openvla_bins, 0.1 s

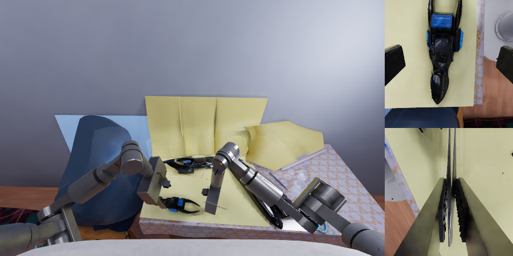R 96 360 785, 0 76 65, 32 -62 72, 8. L -120 303 748, 28 74 61, -10 65 -75, 94. Base. Camera 841, -1 -76 -65

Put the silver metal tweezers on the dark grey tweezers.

135 117 135 130 133 135 0 128 128 128 128 128 128 254 128 128 128
